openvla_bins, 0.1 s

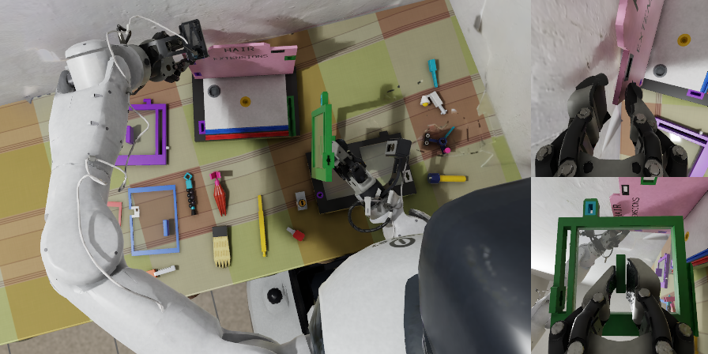R 138 -65 1027, -64 -76 -8, -7 -5 100, 11. L -162 -254 1013, 49 -35 80, 27 93 25, 18. Camera 1185, -1 -8 -100

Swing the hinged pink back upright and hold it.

117 127 139 120 132 124 0 128 128 128 128 128 128 38
